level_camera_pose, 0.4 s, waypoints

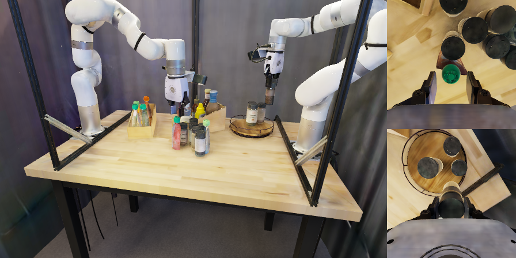R 402 242 1166, -1 100 -1, 77 1 64, 42. L -71 326 956, 0 100 0, 77 0 -64, 43. Camera 502, 0 39 92, 100 0 0
R601561541499600499577501564042 L482582489500600500577500436043

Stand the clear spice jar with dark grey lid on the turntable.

R601568541501600500577500564000 L482583489501600500576500436043
